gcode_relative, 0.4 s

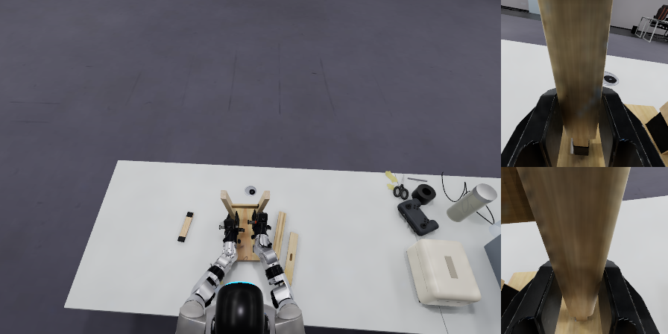R 451 -56 97, 96 8 -27, 4 -99 -17, 22. L 449 47 78, 100 -4 -7, -3 -99 17, 21. Camera -97 -5 1207, 57 -1 -82, 2 -100 3

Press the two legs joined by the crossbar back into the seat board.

T1 G91 G1 X-2.0 Y-0.3 Z-0.7 A-0.6 B0.9 C-0.1 S0.0
T2 G91 G1 X-2.5 Y0.6 Z-0.7 A1.2 B0.5 C-0.1 S0.0
